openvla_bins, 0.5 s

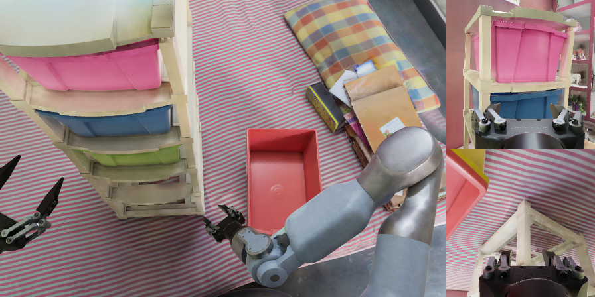R -30 179 1064, -44 -22 87, -78 57 -25, 51. L -283 32 583, 44 -83 34, 90 40 -18, 81. Camera 1241, 0 -40 -91

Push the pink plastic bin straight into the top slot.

128 128 128 128 128 128 128 122 134 132 126 127 129 201
